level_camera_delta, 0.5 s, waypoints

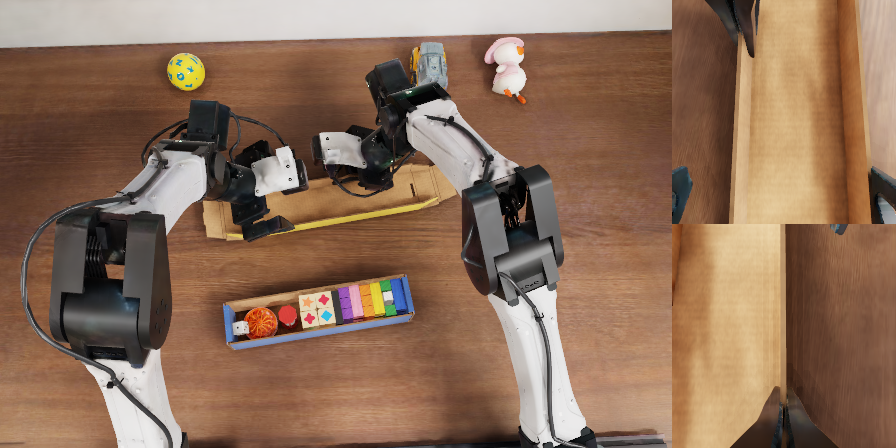R 6 879 426, -59 80 -9, -18 -2 98, 3. L -87 860 384, 58 80 16, 19 6 -98, 100. Camera 896, 0 93 37, 100 0 0

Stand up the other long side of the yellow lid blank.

R509526489496499491497 L501510496494499496499
